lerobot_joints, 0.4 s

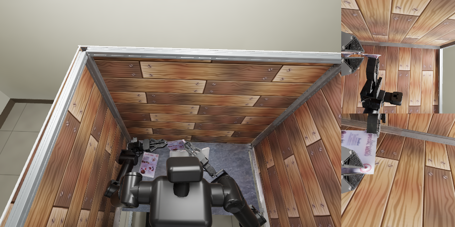R joints 27 -35 18 -124 -4 -14 7, 360 -50 437, 75 66 2, 65 -73 21, 9. L joints -1 28 -13 -85 40 -17 -79, 364 91 419, 9 -97 21, -100 -9 1, 9. Camera -107 47 1630, 51 1 -86, 3 -100 1
{"right_j1.pos": 27.4, "right_j2.pos": -34.8, "right_j3.pos": 18.1, "right_j4.pos": -124.1, "right_j5.pos": -4.5, "right_j6.pos": -13.6, "right_j7.pos": 7.3, "right_grip.pos": 8, "left_j1.pos": -1.2, "left_j2.pos": 28.1, "left_j3.pos": -12.6, "left_j4.pos": -85.0, "left_j5.pos": 39.9, "left_j6.pos": -16.9, "left_j7.pos": -79.5, "left_grip.pos": 9}

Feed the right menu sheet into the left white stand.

{"right_j1.pos": 26.8, "right_j2.pos": -34.2, "right_j3.pos": 18.5, "right_j4.pos": -122.2, "right_j5.pos": -4.0, "right_j6.pos": -14.9, "right_j7.pos": 7.4, "right_grip.pos": 0, "left_j1.pos": -1.8, "left_j2.pos": 27.3, "left_j3.pos": -12.9, "left_j4.pos": -83.3, "left_j5.pos": 39.4, "left_j6.pos": -17.9, "left_j7.pos": -80.1, "left_grip.pos": 0}
